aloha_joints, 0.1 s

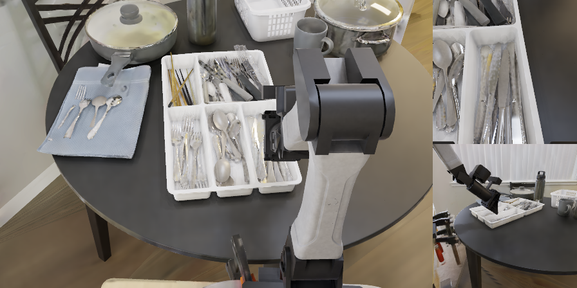R joints 4 95 29 25 0 0, 351 26 77, 75 6 -66, 7 -100 -1, 22. Camera -354 125 819, 70 3 -71, 5 -100 0
[0.069, 1.664, 0.507, 0.436, -0.008, 0.004, 0.30]

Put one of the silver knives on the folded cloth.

[0.069, 1.833, 0.673, 0.429, -0.012, 0.001, 0.29]
